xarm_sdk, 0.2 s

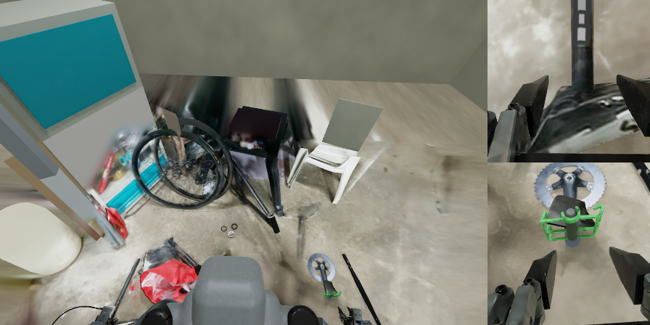R 138 -594 178, 69 0 -73, 1 -100 1, 50. L 78 692 86, 31 30 -90, -11 -93 -35, 61. Camera -83 -20 1555, 68 0 -73, 2 -100 3
right.set_servo_cartesian([138.1, -594.5, 178.5, 179.5, -43.4, 0.7])
right.set_gripper_position(423)
left.set_servo_cartesian([78.3, 691.8, 85.8, -159.1, -14.7, -12.4])
left.set_gripper_position(510)

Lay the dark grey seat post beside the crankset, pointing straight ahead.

right.set_servo_cartesian([138.1, -594.5, 178.5, 179.4, -43.4, 0.7])
right.set_gripper_position(424)
left.set_servo_cartesian([88.3, 698.0, 60.3, -159.2, -15.2, -11.8])
left.set_gripper_position(503)
